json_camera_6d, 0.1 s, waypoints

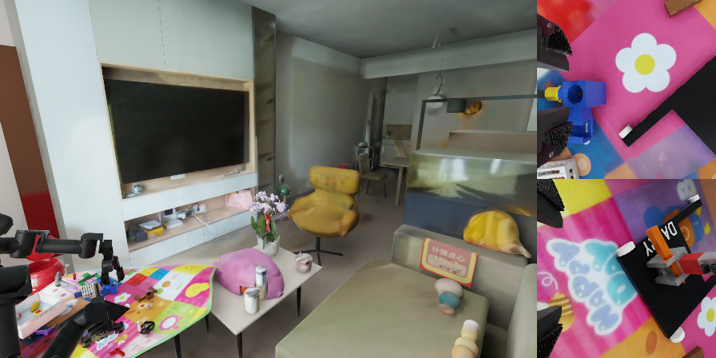R -755 737 1147, -34 68 65, 81 -14 57, 82. L -918 612 1478, -5 94 35, -87 13 -47, 41. Camera 1021, 0 -97 -24
{"right": {"position": [-0.755, 0.737, 1.147], "rotation": [-0.477, -0.717, 0.509, 0.812, -0.137, 0.568], "gripper": 0.082}, "left": {"position": [-0.918, 0.612, 1.478], "rotation": [0.483, 0.330, -0.811, -0.874, 0.128, -0.468], "gripper": 0.041}}

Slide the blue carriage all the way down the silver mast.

{"right": {"position": [-0.755, 0.737, 1.147], "rotation": [-0.478, -0.716, 0.508, 0.810, -0.136, 0.570], "gripper": 0.082}, "left": {"position": [-0.916, 0.607, 1.466], "rotation": [0.483, 0.330, -0.811, -0.874, 0.130, -0.468], "gripper": 0.050}}
